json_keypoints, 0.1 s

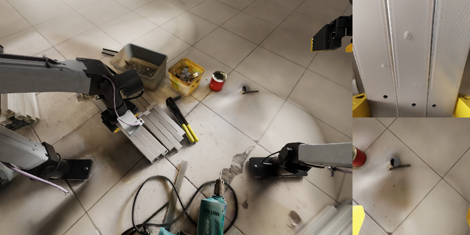R 267 -448 317, 49 -2 -87, -3 -100 1, 94. L 171 187 53, -2 4 -100, -73 69 5, 68. Camera -77 -4 552, 47 -2 -88, -1 -100 2
{"right": {"points": [208.3, -445.0, 421.8, 268.5, -390.7, 316.6, 265.5, -504.6, 317.8]}, "left": {"points": [173.8, 181.6, 173.1, 139.0, 217.3, 55.3, 203.1, 156.7, 51.1]}}

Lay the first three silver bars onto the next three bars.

{"right": {"points": [208.3, -444.9, 421.9, 268.6, -390.5, 316.8, 265.6, -504.5, 317.9]}, "left": {"points": [177.8, 180.7, 175.0, 159.2, 200.0, 55.7, 193.2, 167.3, 54.4]}}
